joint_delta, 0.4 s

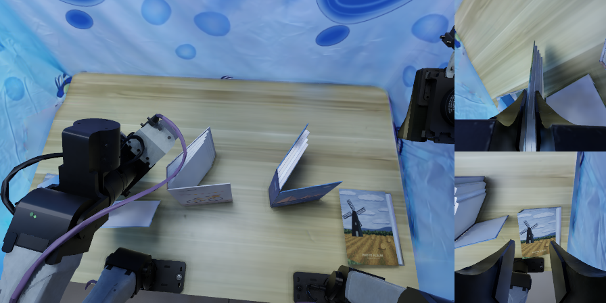R joints -12 85 110 -88 -5 -10, 270 -280 307, 47 -2 -88, -2 -100 1, 42. L joints -9 49 55 -56 -8 38, 221 241 203, 66 5 -75, -51 -71 -49, 9. Camera 53 0 723, 36 7 -93, 8 -100 -4

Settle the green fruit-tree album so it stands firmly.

R500500500500500500501 L659743693423662601491
